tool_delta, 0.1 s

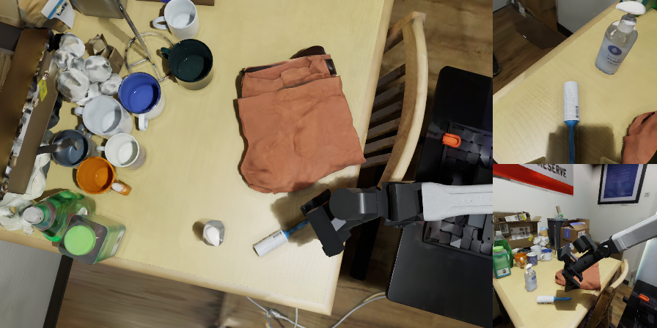R 150 1042 -12, -66 69 -31, -48 -6 88, 61. Camera 1150, 0 99 11, 100 0 0

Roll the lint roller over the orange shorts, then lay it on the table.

R496501492499500500499
